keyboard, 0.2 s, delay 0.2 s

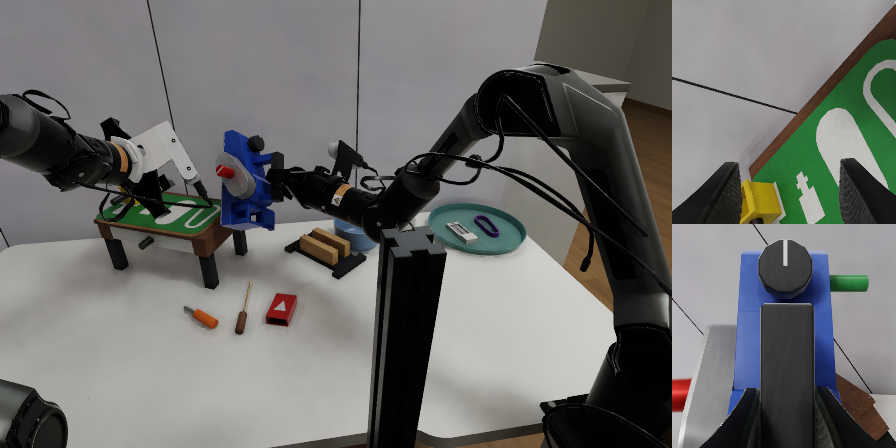R -103 281 652, -81 -4 59, 45 59 67, 20. L -298 261 625, 5 47 88, 49 76 -43, 41. Camera 498, 0 50 87, 100 0 0

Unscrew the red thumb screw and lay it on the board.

R> x20 L> d22 r7 s7 k2 e4 j6
